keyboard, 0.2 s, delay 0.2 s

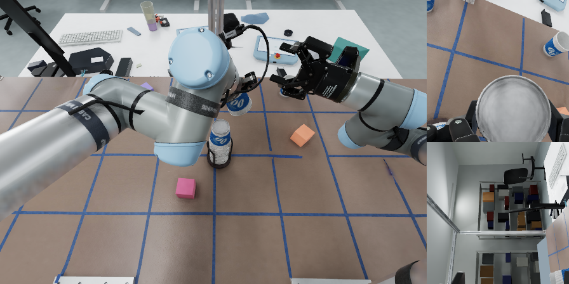R 154 308 404, -87 1 50, 0 100 0, 87. L 58 398 388, 26 77 57, 91 -39 11, 62. Camera 734, 0 87 49, 100 0 0

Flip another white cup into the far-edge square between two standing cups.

L> d3 r19 w14 i1 l13 x1
